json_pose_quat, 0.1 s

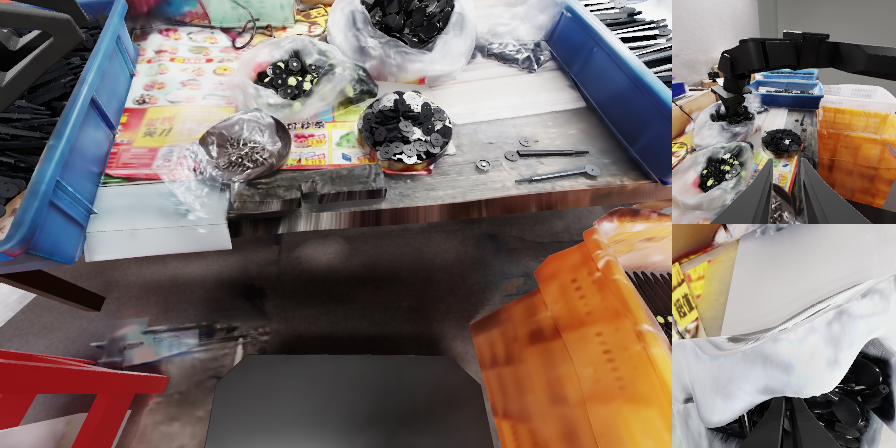R 706 -70 81, 35 -5 -93, -24 -97 -4, 4. L 427 207 190, 30 -95 1, -95 -30 0, 21. Base. Camera 216 26 292, 50 1 -87, 1 -100 0
{"right": {"position": [0.706, -0.070, 0.081], "rotation": [0.002, 0.976, -0.123, 0.181], "gripper": 0.004}, "left": {"position": [0.427, 0.207, 0.190], "rotation": [0.417, 0.568, -0.418, 0.573], "gripper": 0.021}, "base": [0.000, 0.000, 0.000]}

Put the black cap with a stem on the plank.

{"right": {"position": [0.704, -0.070, 0.091], "rotation": [0.002, 0.975, -0.124, 0.182], "gripper": 0.000}, "left": {"gripper": 0.022}}
